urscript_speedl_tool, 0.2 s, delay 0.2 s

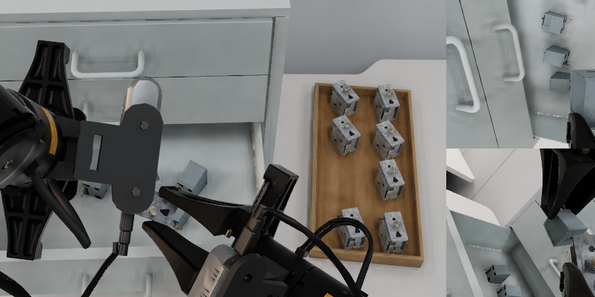R -40 482 294, -78 6 62, 43 -67 61, 25. L -128 471 342, 3 85 52, -11 52 -85, 19. Camera 765, 1 80 60, 100 -1 0

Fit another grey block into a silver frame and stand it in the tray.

speedl(in_tool([0.000, 0.000, 0.000, 0.00, 0.00, 0.00]), a=5) # right
rq_move(255) # right
speedl(in_tool([-0.008, -0.006, -0.040, 0.16, -0.04, 0.70]), a=5) # left
rq_move(255) # left
